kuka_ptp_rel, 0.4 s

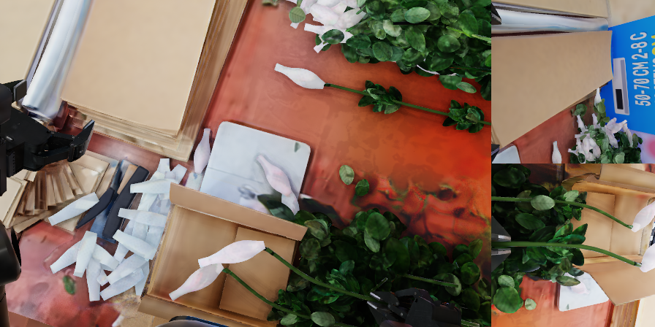R joints 51 -30 -10 -153 33 19 73, 211 -180 184, 24 51 -83, 97 -5 25, 6. L joints 25 7 25 -153 -18 69 -54, 358 330 245, 79 -21 -57, -26 -97 -1, 107. Camera 191 16 1002, 19 5 -98, 27 -96 0

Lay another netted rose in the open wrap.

R: PTP_REL {A1 -3.30, A2 -0.17, A3 12.36, A4 2.98, A5 10.16, A6 3.11, A7 -2.91}
R: GRIP(3.7)
